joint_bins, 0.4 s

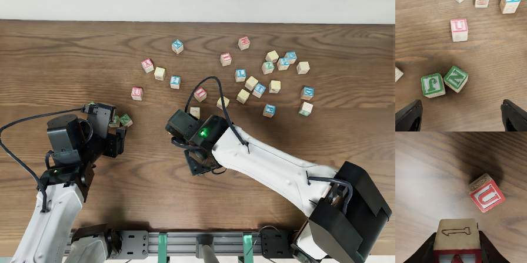R joints 51 103 72 -58 1 30, 211 -3 90, 2 -1 -100, 35 -94 2, 30. L joints 10 63 26 -8 18 17, 305 252 118, 71 -18 -68, -25 -97 0, 64. Camera 62 34 787, 32 -2 -95, 0 -100 2

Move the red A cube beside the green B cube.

97 100 96 134 128 88 37 101 185 175 116 105 112 155
